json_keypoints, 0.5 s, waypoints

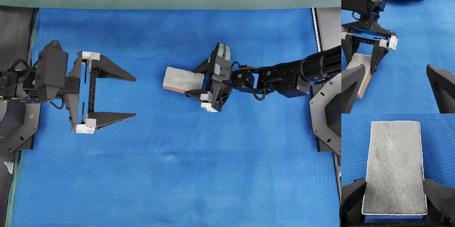R 96 -46 22, 18 79 -59, 97 -22 0, 46. L 3 97 205, 1 -94 -34, -100 -2 0, 68. Camera -135 8 676, 21 0 -98, 1 -100 0
{"right": {"points": [74.9, -140.6, 92.1, 64.2, -38.4, 21.9, 128.6, -53.2, 21.6]}, "left": {"points": [1.3, 209.7, 245.6, -41.1, 96.2, 204.9, 46.9, 97.6, 204.6]}}

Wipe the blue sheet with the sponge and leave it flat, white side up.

{"right": {"points": [138.7, -134.6, 92.6, 152.6, -35.4, 21.8, 199.3, -54.6, 22.1]}, "left": {"points": [1.6, 209.3, 246.3, -41.3, 95.7, 206.0, 47.3, 96.9, 205.6]}}
